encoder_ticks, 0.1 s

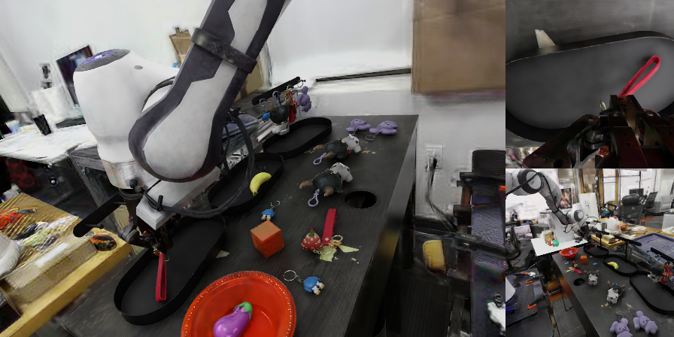R joints 24 45 1 -91 -14 147 38, 681 296 100, 21 -2 -98, 8 100 -1, 12. Camera 243 539 449, 54 -70 -46, -84 -50 -22
2321,2555,2054,1009,1891,3716,2486,12

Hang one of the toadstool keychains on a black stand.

2246,2478,2133,953,1903,3676,2286,0
